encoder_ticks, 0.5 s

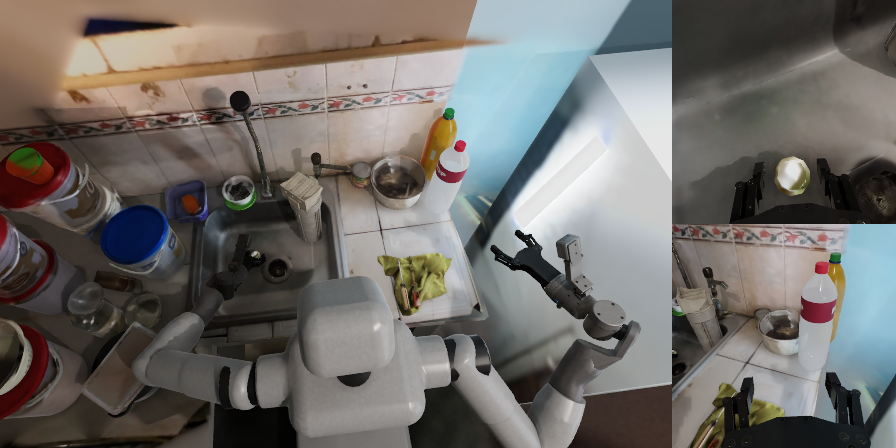R joints -48 30 89 -124 51 44 67, 262 -423 477, 89 40 -24, 41 -91 1, 72. L joints -31 57 66 -81 -67 11 4, 515 299 19, 70 -25 -67, -33 -94 -1, 54. Camera -101 22 1325, 48 -3 -88, -11 -99 -2
1504,2395,3066,639,2630,2549,2815,72,1692,2699,2803,1128,1288,2169,2092,54

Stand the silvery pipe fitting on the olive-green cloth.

1504,2395,3066,639,2630,2549,2815,72,1689,2694,2804,1135,1288,2172,2090,30
